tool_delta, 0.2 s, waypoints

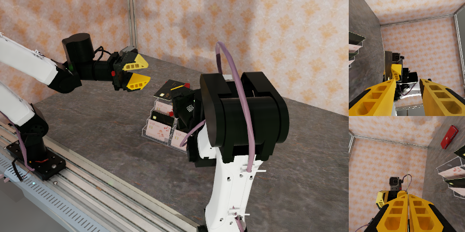R 6 409 703, -39 -6 92, 12 99 12, 0. L -78 364 737, 98 -6 -19, -8 -99 -11, 39. Camera 617, 0 57 82, 100 0 0

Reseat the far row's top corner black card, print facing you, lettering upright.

R500500500500500500499 L497465500498500501501
